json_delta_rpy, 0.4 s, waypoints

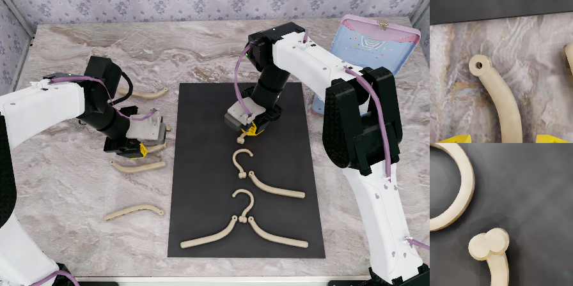R 375 -68 19, -35 32 -88, 68 73 -1, 8. L 332 182 35, 2 -38 -93, -100 8 -6, 31. Camera 1 -1 704, 44 2 -90, 0 -100 -2

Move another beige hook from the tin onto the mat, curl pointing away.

{"right": {"position": {"x": 0.9, "y": 0.2, "z": 6.5}, "rotation": {"roll": 0.9, "pitch": -1.0, "yaw": 1.0}, "grip": 0.22}, "left": {"position": {"x": -4.1, "y": 1.3, "z": -18.6}, "rotation": {"roll": 0.6, "pitch": 3.2, "yaw": 0.0}}}
